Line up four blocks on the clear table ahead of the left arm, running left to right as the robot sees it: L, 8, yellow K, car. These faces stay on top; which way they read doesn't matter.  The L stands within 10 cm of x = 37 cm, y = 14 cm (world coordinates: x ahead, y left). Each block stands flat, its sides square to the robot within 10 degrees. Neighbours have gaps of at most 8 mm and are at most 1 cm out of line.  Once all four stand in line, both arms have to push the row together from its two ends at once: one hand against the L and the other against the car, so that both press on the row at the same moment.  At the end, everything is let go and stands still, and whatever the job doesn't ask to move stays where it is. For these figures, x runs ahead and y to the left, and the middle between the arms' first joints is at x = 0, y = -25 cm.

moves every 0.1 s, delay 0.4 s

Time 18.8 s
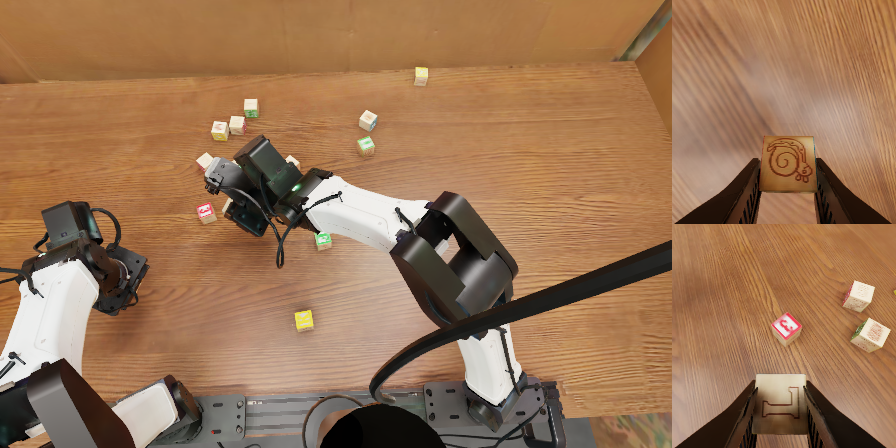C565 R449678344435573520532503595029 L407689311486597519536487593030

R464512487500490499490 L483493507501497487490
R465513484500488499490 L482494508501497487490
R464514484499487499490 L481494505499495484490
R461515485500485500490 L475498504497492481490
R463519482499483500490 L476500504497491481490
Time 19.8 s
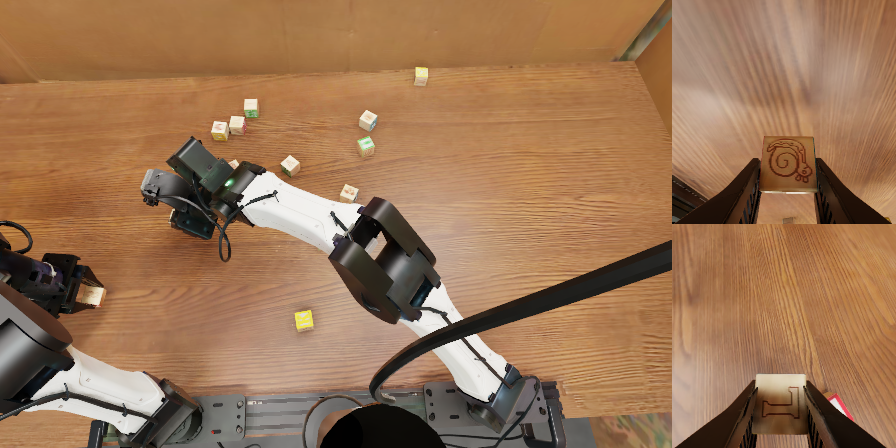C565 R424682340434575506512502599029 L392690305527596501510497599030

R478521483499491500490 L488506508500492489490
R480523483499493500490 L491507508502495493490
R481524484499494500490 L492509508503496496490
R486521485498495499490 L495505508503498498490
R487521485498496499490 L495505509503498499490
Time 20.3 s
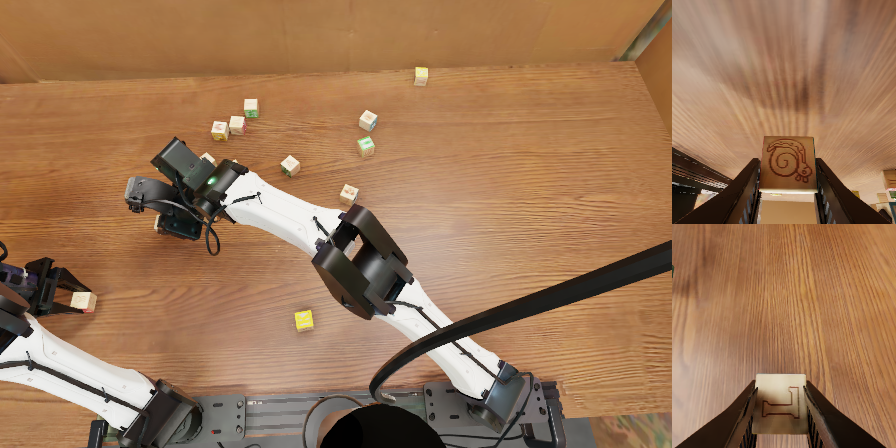C565 R416685339433574498500502600029 L387693303550586496498506600030

R488521486498496500490 L494506509504498500490
R488522486498496500490 L495508509504498500490
R489520487498496500490 L496505508503498499490
R489519487498496500490 L499505506502498498490
R489518487498497500490 L499507506502498498490
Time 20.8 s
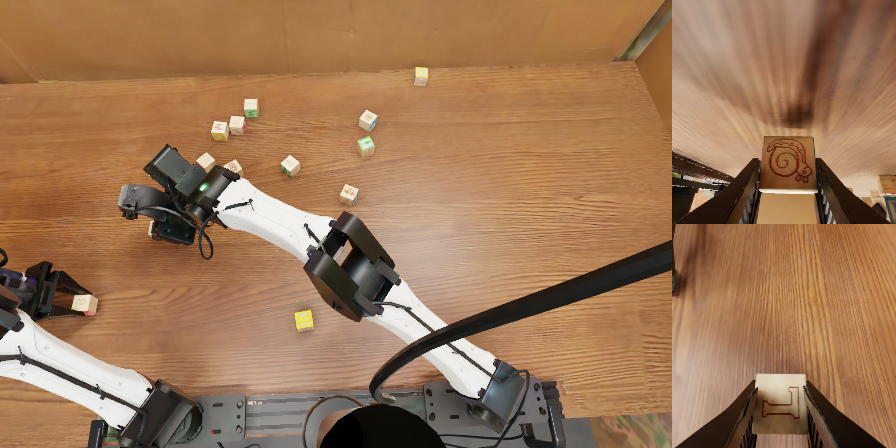C565 R412689337433574497497502600029 L386697303554584496496507600030

R488519486498497500490 L499508506503499499490
R489520486498496500490 L500508505503499499490
R490519486498497500490 L502505504502499498490
R492517487498497500490 L503503503501498497490
R492514487498497500490 L503503503501498497490
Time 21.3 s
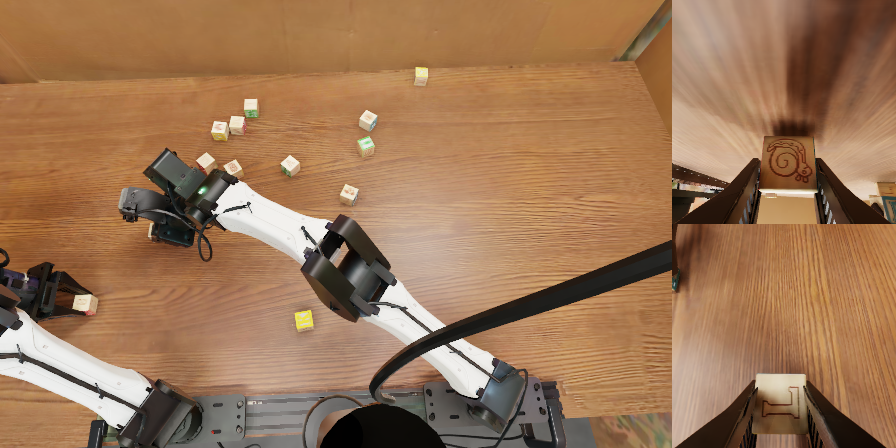C565 R411692338433574497497502600029 L384700304553585497496506600030

R493515486498497499490 L503503503501498497490
R493515486498497499490 L503503503501499497490
R493515486498497499490 L503503503501499497490
R494513488498497499490 L503503503501499497490
R497508492 L502503502
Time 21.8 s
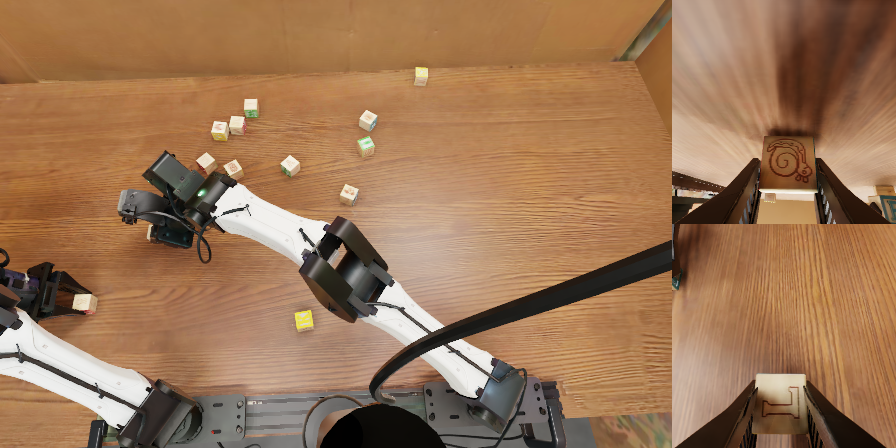C565 R410693337433574497497501600029 L384700304552585498496505600030

R499501498 L501503501
R501498501 L500503500
R501498502 L500502500
L500502500
R501499502 L499502500
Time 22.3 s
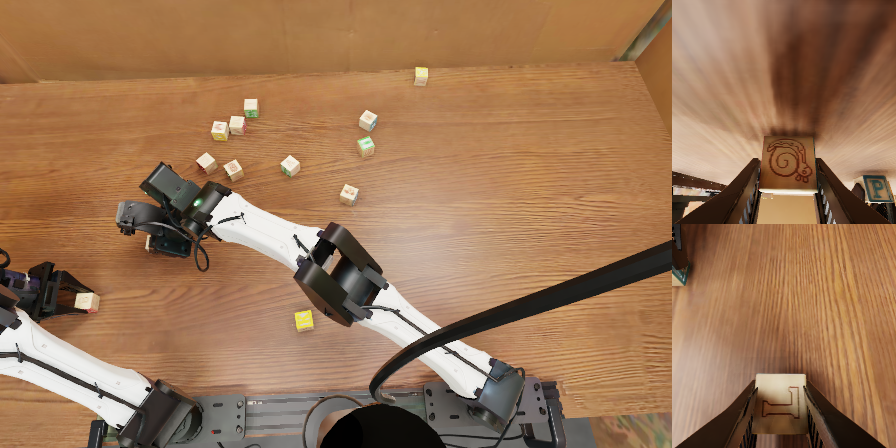C565 R409697334434575494494503600029 L385701305554584500494504600030

R501499502 L499502500
R501499502 L499502500
L499502500
L499502500
L499502500
L499502500500500500531
L499502500500500500531
L499502500500500501524
L498496501
L498494501
L499494500
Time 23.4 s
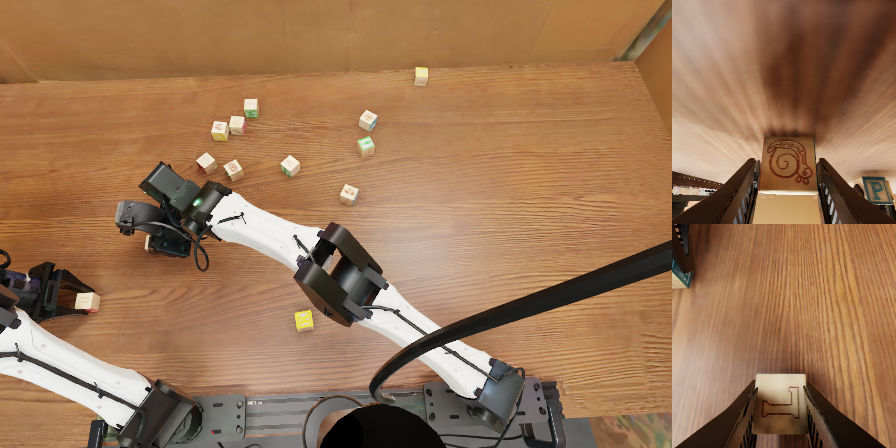C565 R408697333434574493494503600029 L385701305555583500494504600046

L499495500500501506500
L499495500500501511500
L500494499499500518500
L500494499498499522500
L502494499496499524500
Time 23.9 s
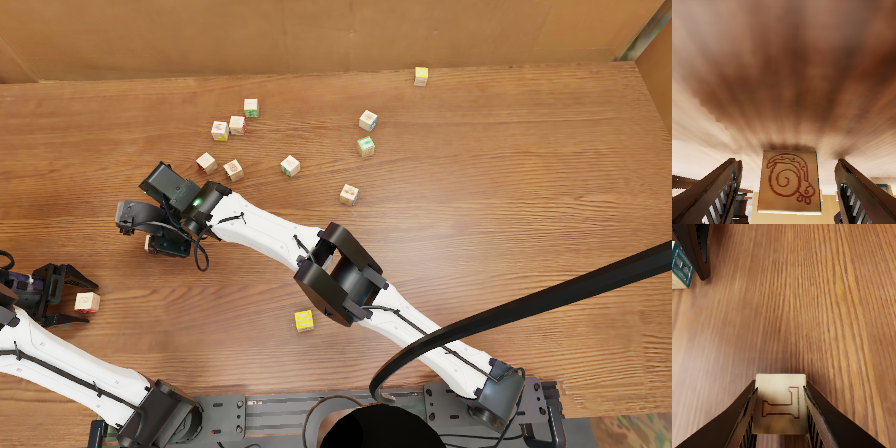C565 R408697333434574493494503600029 L385703305555583500494504600059

L503495498496498524500
L503495496495498525500
L502495495495497526500
L500496495495497526500
L499496494495496527500
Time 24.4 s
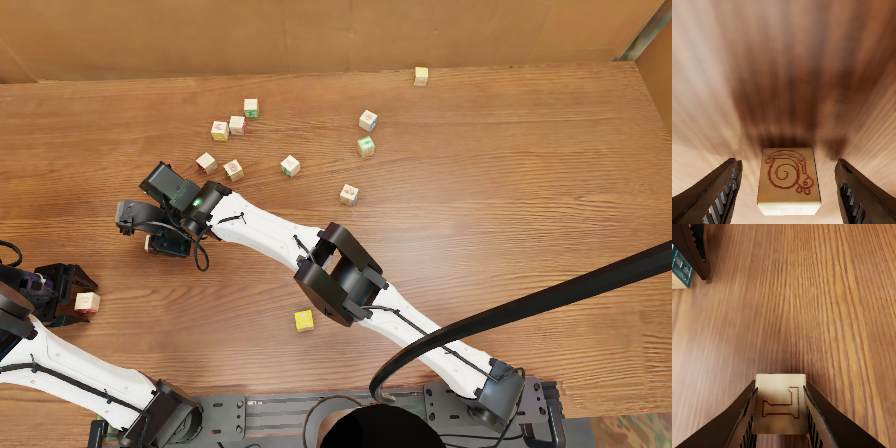C565 R408697333434574493494503600029 L384703305533595501494501600059

L498497493495496526500
L497496493495496526500
R500502500 L496496494496496523500
R500504500 L496495494496496521500
R500506500 L495495494497496516500
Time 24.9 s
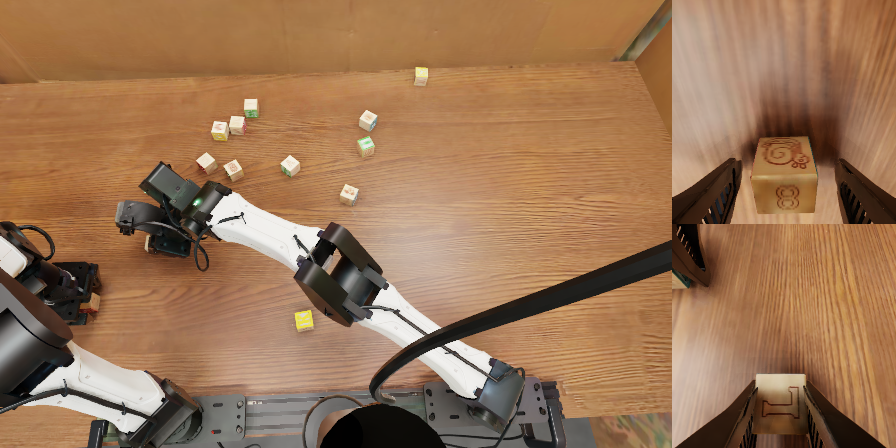C565 R408697333434574493494503600029 L385703305499600499495501600059

R500508500 L495495495498496513500
R500508500 L496495497498497509500
R501509500 L498495498499498506500
R501509499 L498495499500498505500
R502510499 L498495499500499504500
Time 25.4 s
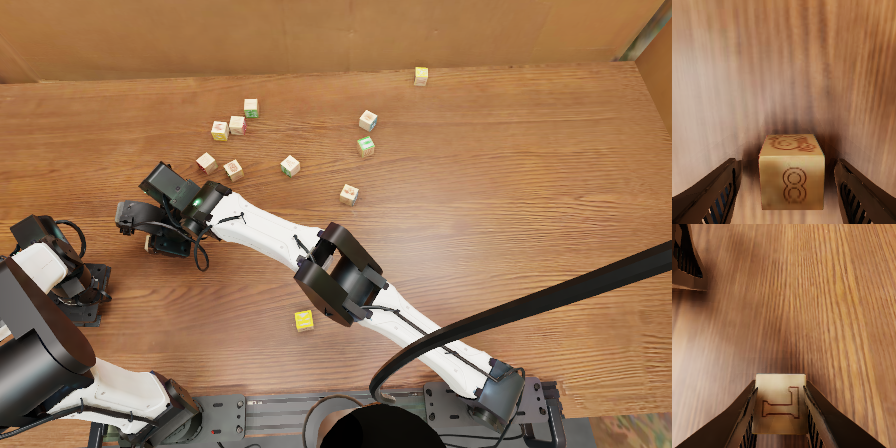C565 R408697333433574493494503600029 L384704304474597495493503600059

R502510499 L499496500500499503500
R502510499 L499497501
R503511498
R503510498
R502508498
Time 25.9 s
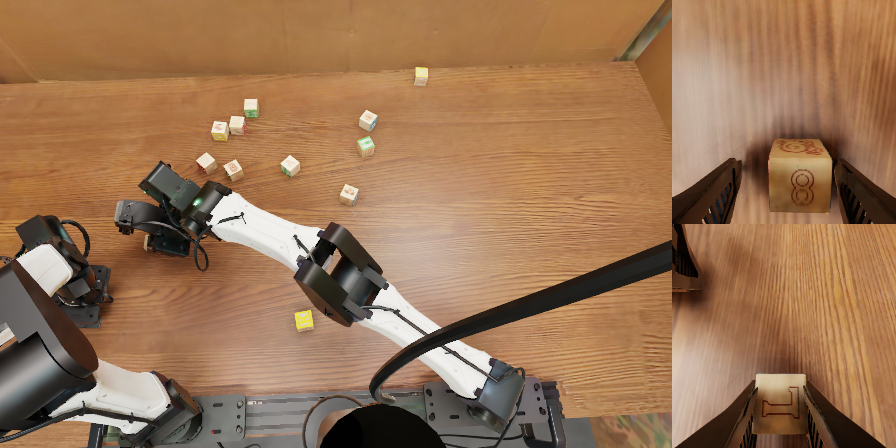C565 R408696334433574494493502600029 L383703303469595494492504600059

R501504499
R500502500
R501502500
hold
R501502500
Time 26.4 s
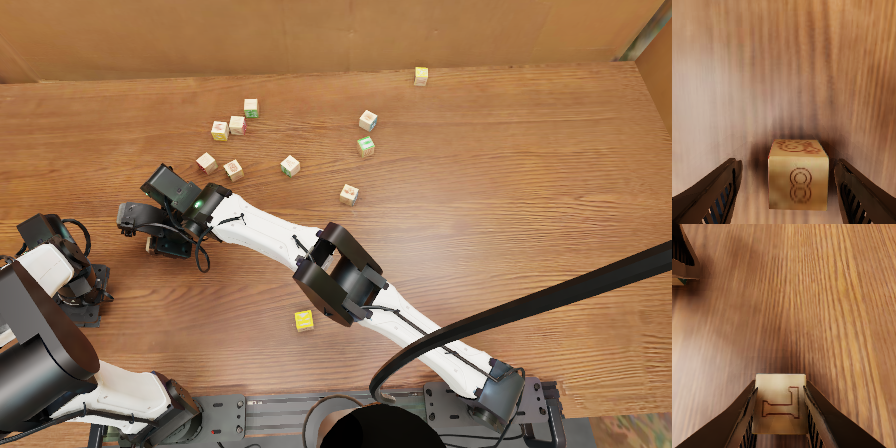C565 R408698333433574493493503600029 L383703303468595493491504599059

R501502500
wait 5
R500502499500500500528 L500500500500500500460
R500502499500500500528 L500500500500500500460
R501501500500500499523 L500500500500500500461
R498495502 L500500500500500500471
R498493502 L500500500500500500471
R496492503 L500500500500500500471
